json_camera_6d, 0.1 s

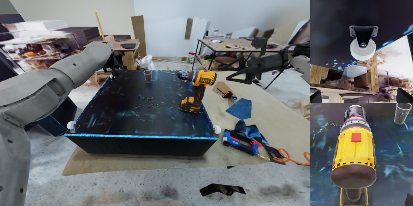R 319 -132 423, -84 11 52, 33 -65 68, 89. L -345 -266 768, -31 22 92, -84 40 -38, 71. Base. Head 0 43. Camera 450, -1 -72 -69
{"right": {"position": [0.319, -0.132, 0.423], "rotation": [-0.418, -0.749, -0.513, 0.334, -0.652, 0.681], "gripper": 0.089}, "left": {"position": [-0.345, -0.266, 0.768], "rotation": [0.449, 0.891, -0.066, -0.838, 0.395, -0.375], "gripper": 0.071}, "base": [0.000, 0.000, 0.000], "head": [0.000, 0.756]}

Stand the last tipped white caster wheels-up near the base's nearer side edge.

{"done": true}
